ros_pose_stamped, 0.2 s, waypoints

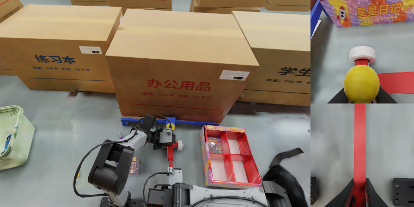R 62 -20 96, 31 0 -95, 1 -100 0, 16. L 296 -13 80, 10 -77 -63, -99 -1 -15, 19. Camera -57 55 863, 62 2 -79, 5 -100 1
right_pose: {position: {x: 0.0617, y: -0.0200, z: 0.0960}, orientation: {x: -0.988, y: -0.006, z: -0.157, w: 0.001}}
right_gripper: {position: 0.0159}
left_pose: {position: {x: 0.2963, y: -0.0135, z: 0.0799}, orientation: {x: 0.620, y: -0.655, z: 0.351, w: 0.252}}
left_gripper: {position: 0.0190}

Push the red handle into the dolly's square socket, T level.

right_pose: {position: {x: 0.0657, y: -0.0161, z: 0.0949}, orientation: {x: -0.986, y: -0.012, z: -0.165, w: 0.010}}
right_gripper: {position: 0.0000}
left_pose: {position: {x: 0.2966, y: -0.0133, z: 0.0797}, orientation: {x: 0.621, y: -0.654, z: 0.350, w: 0.252}}
left_gripper: {position: 0.0000}
